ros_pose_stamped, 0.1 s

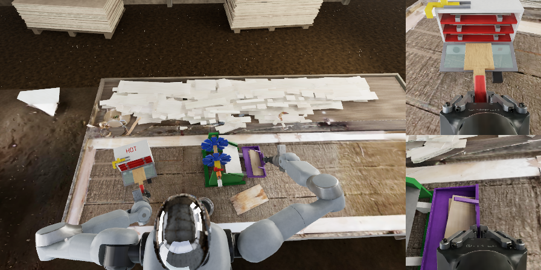R 561 -472 79, 49 17 -85, 5 -98 -17, 6. L 377 285 74, 63 20 -75, 30 -95 1, 22. Camera -109 -34 1412, 54 -3 -84, -4 -100 2
right_pose: {position: {x: 0.5607, y: -0.4715, z: 0.0790}, orientation: {x: -0.962, y: -0.001, z: -0.257, w: 0.090}}
right_gripper: {position: 0.0060}
left_pose: {position: {x: 0.3769, y: 0.2854, z: 0.0744}, orientation: {x: -0.924, y: -0.145, z: -0.350, w: 0.051}}
left_gripper: {position: 0.0219}

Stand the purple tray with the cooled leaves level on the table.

right_pose: {position: {x: 0.5625, y: -0.4720, z: 0.0818}, orientation: {x: -0.962, y: -0.001, z: -0.259, w: 0.090}}
right_gripper: {position: 0.0000}
left_pose: {position: {x: 0.3737, y: 0.2850, z: 0.0730}, orientation: {x: -0.925, y: -0.145, z: -0.348, w: 0.051}}
left_gripper: {position: 0.0000}
